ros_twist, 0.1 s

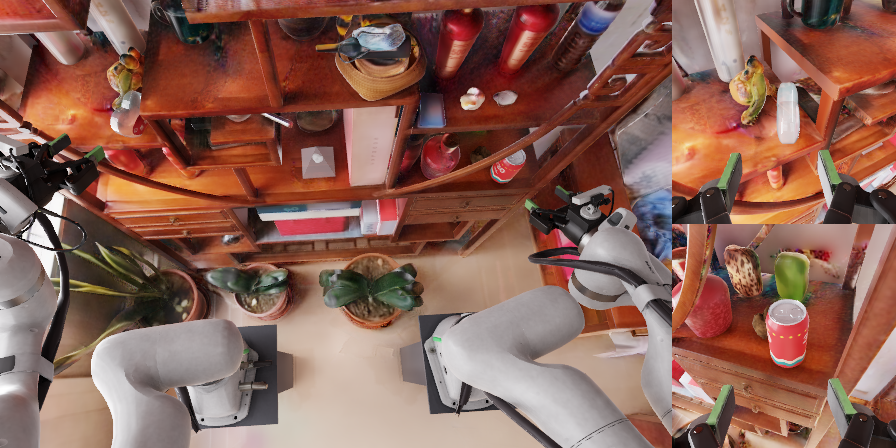R 338 -530 139, 83 30 -47, 34 -94 0, 83. L 381 457 438, 83 -38 -40, -41 -91 0, 70. Camera -38 1 1122, 32 -1 -95, -6 -100 -1

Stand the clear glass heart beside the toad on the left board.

finished: true
